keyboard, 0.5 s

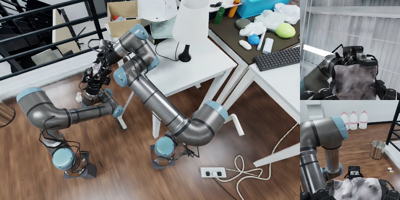R -276 657 565, -77 60 -19, -24 0 97, 79. L -249 656 571, 45 -88 12, -86 -47 -22, 73. Camera 1609, 0 86 52, 100 0 0

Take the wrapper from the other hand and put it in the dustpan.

R> d1 r2 x40 L> z15
